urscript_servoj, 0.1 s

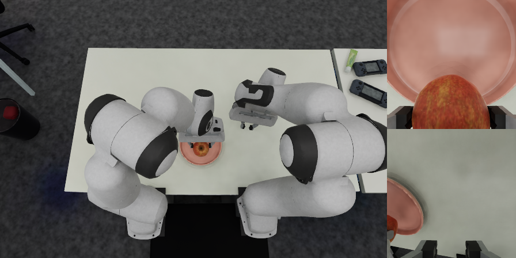R joints 4 -1 -2 -153 17 124 37, 309 -201 123, -46 23 -86, -11 -97 -20, 27. L joints -19 10 -20 -150 -20 135 23, 238 3 76, -48 1 -87, 0 -100 -1, 71. Camera -39 51 1126, 32 -1 -95, -1 -100 1
servoj([0.0770, -0.0141, -0.0366, -2.6738, 0.3015, 2.1567, 0.6479]) # right
rq_move(167) # right
servoj([-0.3323, 0.1757, -0.3424, -2.6226, -0.3514, 2.3533, 0.3983]) # left
rq_move(24) # left

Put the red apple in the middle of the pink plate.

rq_move(163) # right
servoj([-0.3340, 0.2186, -0.3372, -2.6167, -0.3394, 2.4026, 0.4043]) # left
rq_move(47) # left
